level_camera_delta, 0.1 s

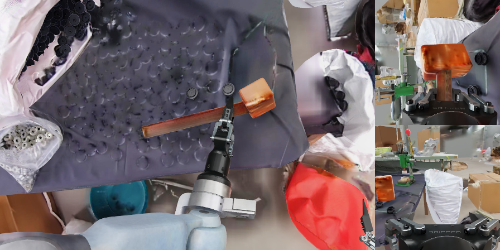R 193 733 -31, -13 23 96, 99 3 13, 103. L -108 746 161, 16 34 93, -10 94 -33, 28. Camera 859, -27 95 15, 96 27 0

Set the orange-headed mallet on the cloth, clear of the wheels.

L481502491484500494472
